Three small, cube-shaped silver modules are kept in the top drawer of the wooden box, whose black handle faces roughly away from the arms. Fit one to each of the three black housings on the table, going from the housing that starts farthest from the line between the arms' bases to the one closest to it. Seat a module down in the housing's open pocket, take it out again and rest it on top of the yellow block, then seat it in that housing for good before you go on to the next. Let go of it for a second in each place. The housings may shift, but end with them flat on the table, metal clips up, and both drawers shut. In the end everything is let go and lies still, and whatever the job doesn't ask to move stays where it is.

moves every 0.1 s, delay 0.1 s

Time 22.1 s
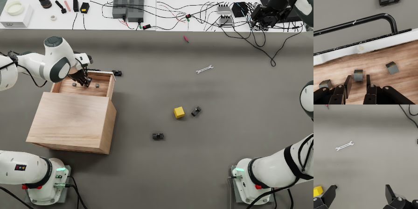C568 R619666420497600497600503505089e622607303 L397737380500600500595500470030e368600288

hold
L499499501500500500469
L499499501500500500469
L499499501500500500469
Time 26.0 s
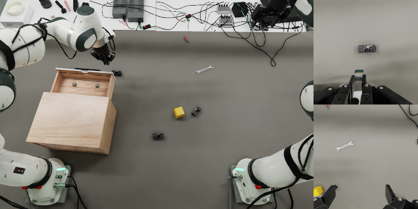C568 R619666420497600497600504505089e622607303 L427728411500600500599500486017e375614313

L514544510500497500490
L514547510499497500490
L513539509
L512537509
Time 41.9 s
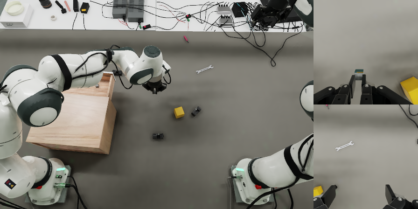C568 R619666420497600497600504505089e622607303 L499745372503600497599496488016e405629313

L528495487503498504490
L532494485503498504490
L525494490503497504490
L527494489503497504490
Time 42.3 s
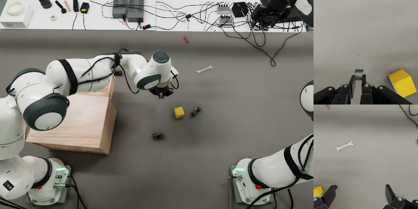C568 R619666420497600497600504505089e622607303 L508745365503600497599497488016e410632311

L529494488503497504490
L530494488503497504490
L534495484503498504490
L536496483504498503490
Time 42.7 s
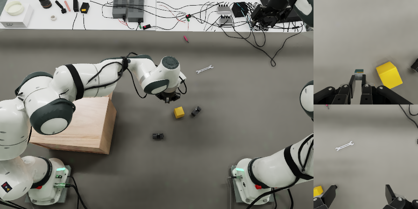C568 R619666420497600497600504505089e622607303 L515745359503600497599497488016e414634309

L529496489504497503490
L526497492504497503490
L521497496503497504490
L519497499504497504490
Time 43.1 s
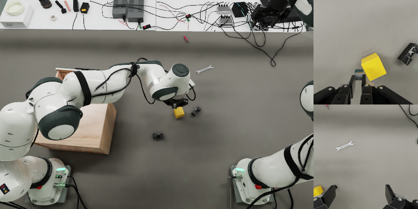C568 R619666420497600497600504505089e622607303 L525745351503600497599497487016e419638307

L513496503504497503490
L511498504504497503490
L508499505504497503490
L507499505504497503490
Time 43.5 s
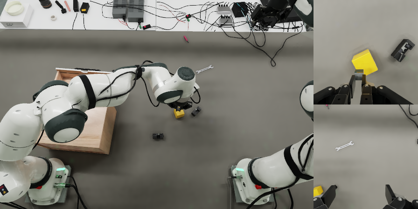C568 R619666420497600497600504505089e622607303 L529746348503600496599497487016e422642306

L507499505504497503490
L506497506504497503490
L503499507504497504490
L502500508504497504490
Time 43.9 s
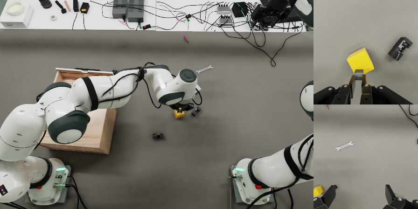C568 R619666420497600497600504505089e622607303 L532748346503600496599497487016e423644306

L500502509504497503490
L500500510504497503490
L499498511505497503490
L500495511505497503490
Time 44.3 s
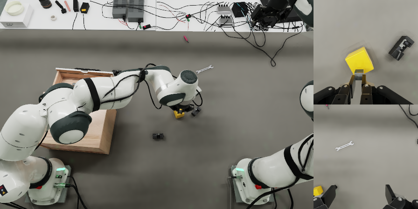C568 R619666420497600497600504505089e622607303 L532750345502600495599497487016e424646306

L500494511505497503490
L500494511505497502490
L500494511505497503490
L500495508504497502490
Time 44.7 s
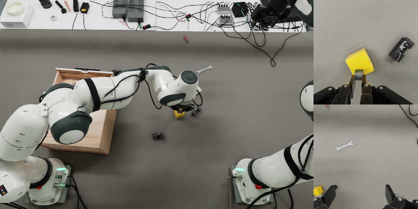C568 R619666420497600497600504505089e622607303 L532750347502600497599498488016e424646306

L500496505502498502490
L500499502
hold
hold
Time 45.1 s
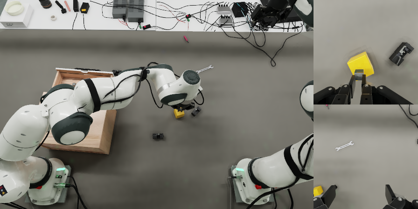C568 R619666420497600497600504505089e622607303 L532748348500600500599500490016e425647305

hold
L500500500e500499500
L500498500e500499500
L500497500e500499500
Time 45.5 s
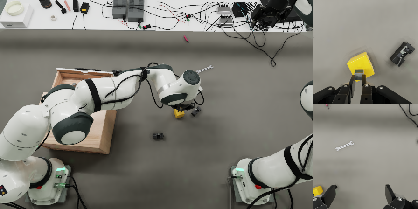C568 R619666420497600497600504505089e622607303 L532749348500600500599500490016e425647305

L500498500e500499500
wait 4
L500501499
L500503499
L500504499
L500506500
L500507500
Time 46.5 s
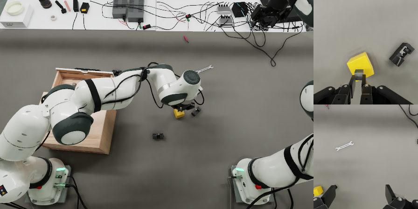C568 R619666420497600497600504505089e622607303 L532749348500600500599500490016e425647305

L500508500
L500508501
L501507501
L502507501
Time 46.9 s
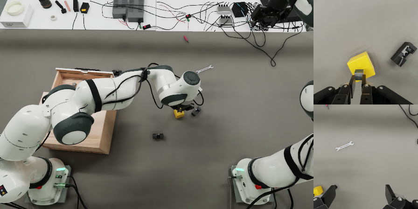C568 R619666420497600497600504505089e622607303 L532750348499600499599501490016e425648306

L502506502
L502506502
L503506502
L503505502
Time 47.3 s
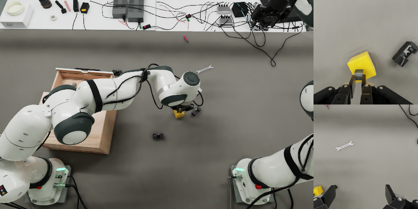C568 R619666420497600497600504505089e622607303 L531752348498600499599502490016e425648306

L503504503
L504503503
L504502503
L504502503
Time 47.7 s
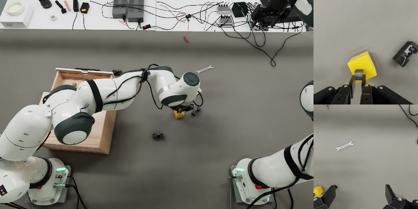C568 R619666420497600497600504505089e622607303 L531752348498600499599501490016e426649306

L503502502
L502502501
hold
hold
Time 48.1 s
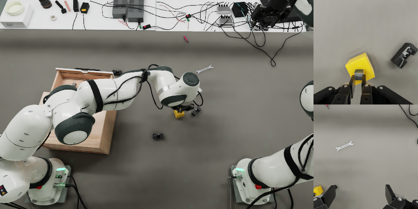C568 R619666420497600497600504505089e622607303 L532753348500600500599500490016e426649306

hold
hold
L499499500500500500514
L499499501500500500514
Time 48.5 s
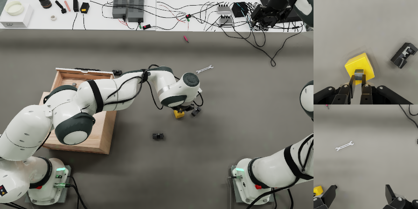C568 R619666420497600497600504505089e622607303 L532753348500600500599500490016e426649306

L499499500500500500514
L499499500500500500508
hold
hold
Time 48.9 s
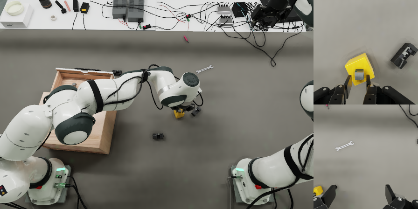C568 R619666420497600497600504505089e622607303 L532753348500600500599500490030e426649306

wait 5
L499500500
L499501500
L499501499
L499502499
L500503499
L500503499
L500504499
L500504499
L500504499
L500504499
L500504499
L500504499
L500504499
L500503500
hold
hold
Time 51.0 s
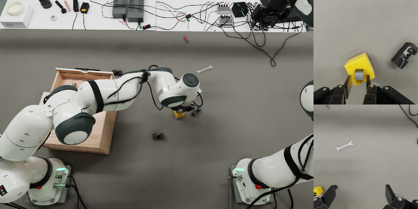C568 R619666420497600497600504505089e622607303 L532754348500600500599500490030e426649306

hold
hold
hold
L500499500500500500469
L500499500500500500469
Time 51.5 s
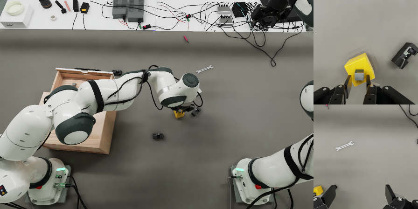C568 R619666420497600497600504505089e622607303 L532754348500600500599500490030e426649306

L500499500500500500470
L500499500500500500483
L500499500500500500483
L500499500500500500483
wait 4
L500496500
L500492500
L499486499
L498480499
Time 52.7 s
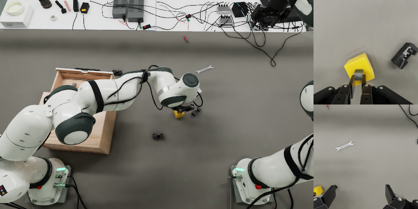C568 R619666420497600497600504505089e622607303 L532753348500600500599500490016e426649306

L491477504
L482477508
L469482515
L458488521
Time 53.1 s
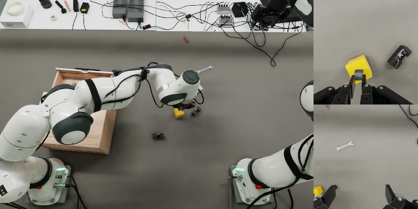C568 R619666420497600497600504505089e622607303 L532748350501600502600499490016e424646306

L460494518
L459497518498502501490
L459499518498502500490
L458500518498503500490
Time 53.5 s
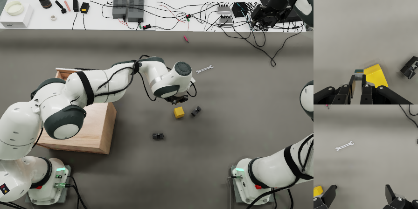C568 R619666420497600497600504505089e622607303 L523746359500600502600500492016e419641309

L455500520498503500490
L454499521498503500490
L454499521498502499490
L465498513497502499490
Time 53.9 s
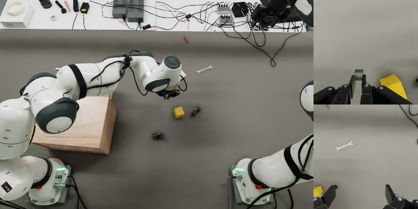C568 R619666420497600497600504505089e622607303 L511747368499600502600501492016e414637312

L465499513497502499490
L465499513497503499490
L462499516497503499490
L469499511497502499490
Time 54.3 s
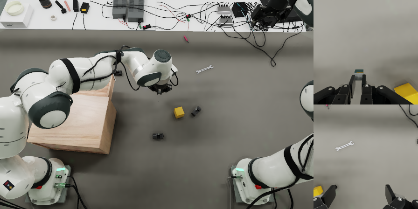C568 R619666420497600497600504505089e622607303 L502747375499600502600502491016e409634314

L467498513497502498490
L466498514497502498490
L462499517497502498490
L469498511497501498490
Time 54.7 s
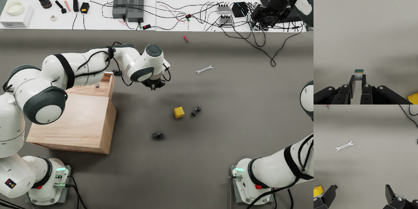C568 R619666420497600497600504505089e622607303 L491748384498600503600502491016e404631316

L468498511497501498490
L467498511497502498490
L463499513496502498490
L470498509496502497490
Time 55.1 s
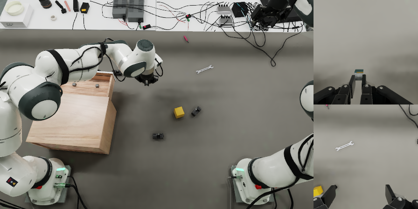C568 R619666420497600497600504505089e622607303 L482748390498600503600503491016e401630318

L468498510496501497490
L467499510497501497490
L463499511497501497490
L471498506497501497490
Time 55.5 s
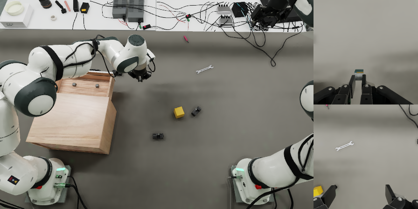C568 R619666420497600497600504505089e622607303 L473748397497600503600503490016e397629320

L468498507496501497490
L467498507496501497490
L462498510496502497490
L470498506497501497490
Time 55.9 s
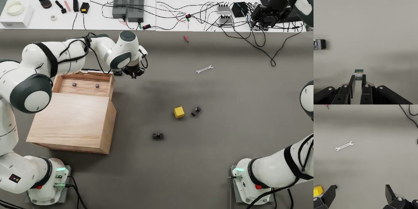C568 R619666420497600497600504505089e622607303 L462749402497600503599503490016e393628321

L468498507497501496490
L467499507497501496490
L466499507497501497490
L462500510497501497490
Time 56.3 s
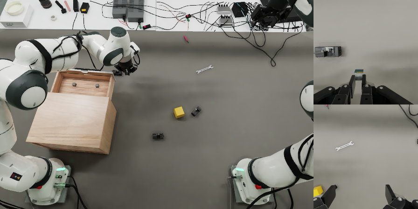C568 R619666420497600497600504505089e622607303 L452749408497600502599503490016e388627322

L462500510497501497490
L470500507497501496490
L474502505497501496490
L479504502497502496490
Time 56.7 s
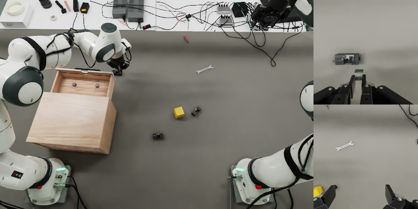C568 R619666420497600497600504505089e622607303 L440750414497600502599504491016e384627324

L482505501497502496490
L489504498498501496490
L493507497498501496490
L496509496498501496490
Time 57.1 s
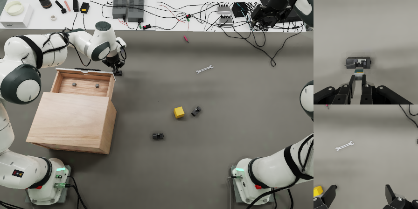C568 R619666420497600497600504505089e622607303 L434751417497600502599504490016e382627325

L497510496497501496490
L498511497497501496490
L499510498497501496490
L501511497497501496490
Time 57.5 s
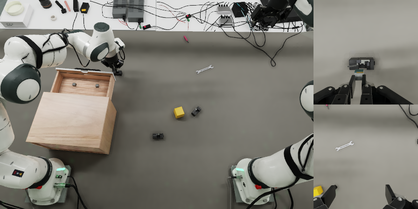C568 R619666420497600497600504505089e622607303 L432752417497600502599504490016e382627325

L503512497498501496490
L504513497498501496490
L504511497498501496490
L503509496498501496490
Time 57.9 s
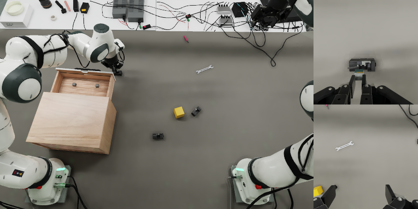C568 R619666420497600497600504505089e622607303 L432755417497600502599503490016e382628326

L503506496498501497490
L503504496498501497490
L503503496498501497490
L503503496498501497490
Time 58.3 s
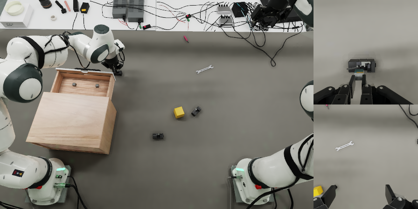C568 R619666420497600497600504505089e622607303 L432756417497600502599503490016e382629326

L502503497498501497490
L501503497498501498490
L501502499
hold
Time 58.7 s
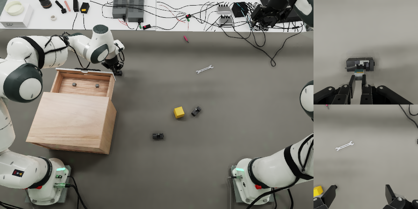C568 R619666420497600497600504505089e622607303 L432756416499600500599501489016e382629327

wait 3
L501500501
L502502501500499500490
L503503502500498500490
L504504502
L503505503
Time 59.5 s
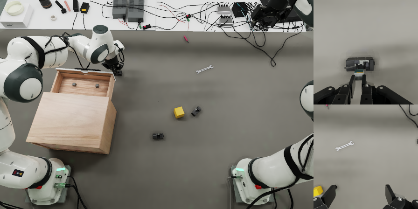C568 R619666420497600497600504505089e622607303 L432757416500600500599500489016e382629327

L503506503
L503506503
L503506504
L503504504
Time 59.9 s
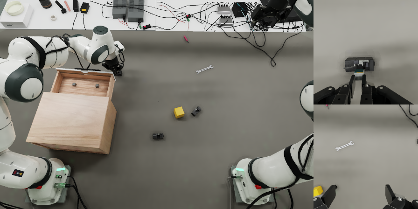C568 R619666420497600497600504505089e622607303 L432758416500600499599500489016e382630327

L503503504
L503501504
L503501504
L503500504
L503501504
L502501503
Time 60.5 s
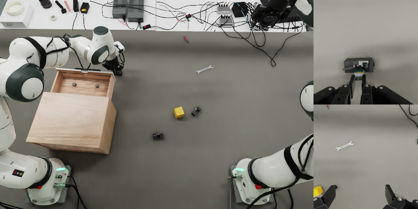C568 R619666420497600497600504505089e622607303 L433759416500600499599500489016e382630328

L502501502
hold
hold
hold
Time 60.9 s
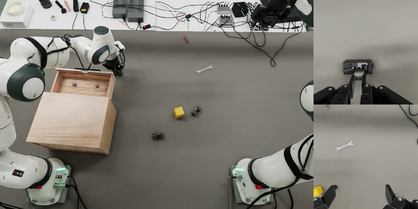C568 R619666420497600497600504505089e622607303 L433760417500600500600500491016e382631328

hold
L497499500
L497500500
L497500500
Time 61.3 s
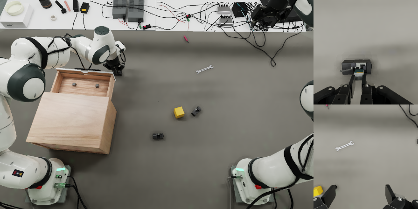C568 R619666420497600497600504505089e622607303 L434760417500600500600500491016e382631328

L498499500
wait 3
L499501500
L499502501
L499504501
L499505501
L499506501
L500507502
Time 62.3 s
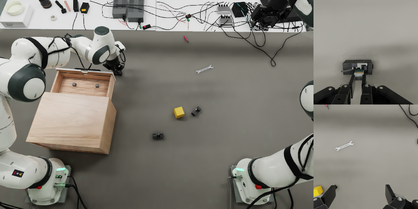C568 R619666420497600497600504505089e622607303 L433760417500600500600500491016e383631328

L500508503
L500508504
L501508505
L501507505
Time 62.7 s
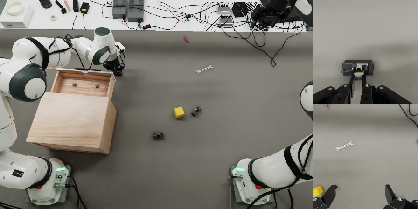C568 R619666420497600497600504505089e622607303 L433761417500600499600500491016e383632329

L501506505
L501504504
L500503504
L500503504
